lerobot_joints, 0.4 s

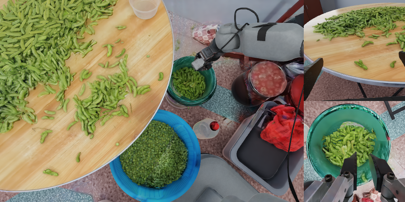R joints 28 28 -104 72 32 -3 -39, 474 -448 580, 16 12 -98, 98 -17 14, 20. L joints 99 -64 -72 -133 -39 32 25, 418 351 906, 93 -21 -29, -22 -98 0, 100. Camera 356 -15 1517, 16 -16 -97, -70 -71 1
{"right_j1.pos": 28.0, "right_j2.pos": 27.7, "right_j3.pos": -103.7, "right_j4.pos": 72.3, "right_j5.pos": 32.4, "right_j6.pos": -3.2, "right_j7.pos": -39.3, "right_grip.pos": 20, "left_j1.pos": 99.1, "left_j2.pos": -64.1, "left_j3.pos": -71.9, "left_j4.pos": -133.0, "left_j5.pos": -38.5, "left_j6.pos": 31.9, "left_j7.pos": 25.1, "left_grip.pos": 100}

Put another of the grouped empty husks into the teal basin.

{"right_j1.pos": 37.9, "right_j2.pos": 22.3, "right_j3.pos": -96.0, "right_j4.pos": 75.6, "right_j5.pos": 32.3, "right_j6.pos": -3.4, "right_j7.pos": -58.6, "right_grip.pos": 21, "left_j1.pos": 99.1, "left_j2.pos": -64.1, "left_j3.pos": -71.9, "left_j4.pos": -133.0, "left_j5.pos": -38.5, "left_j6.pos": 31.9, "left_j7.pos": 25.1, "left_grip.pos": 100}
